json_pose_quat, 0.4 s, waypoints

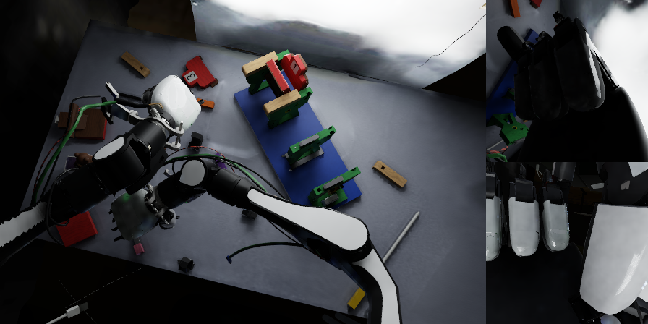R 203 266 58, -50 -28 -82, 50 -86 -1, 28, tips 44 101 71, 47 46 76, 26 78 11, 41 75 -2, 54 74 -18. L 403 282 202, -15 1 -99, 93 -35 -14, 36, tips 39 -102 76, 40 -39 79, 23 -72 15, 36 -75 1, 52 -72 -12. Camera 174 47 985, 24 6 -97, 25 -97 0
{"right": {"position": [0.203, 0.266, 0.058], "rotation": [0.072, 0.920, 0.251, -0.292], "gripper": 0.028, "thumb": [0.044, 0.101, 0.071], "index": [0.047, 0.046, 0.076], "middle": [0.026, 0.078, 0.011], "ring": [0.041, 0.075, -0.002], "little": [0.054, 0.074, -0.018]}, "left": {"position": [0.403, 0.282, 0.202], "rotation": [0.046, -0.819, -0.569, 0.058], "gripper": 0.036, "thumb": [0.039, -0.102, 0.076], "index": [0.040, -0.039, 0.079], "middle": [0.023, -0.072, 0.015], "ring": [0.036, -0.075, 0.001], "little": [0.052, -0.072, -0.012]}}

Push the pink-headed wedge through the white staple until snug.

{"right": {"position": [0.206, 0.270, 0.052], "rotation": [0.076, 0.927, 0.269, -0.250], "gripper": 0.034, "index": [0.047, 0.047, 0.076]}, "left": {"gripper": 0.034, "index": [0.040, -0.038, 0.079]}}
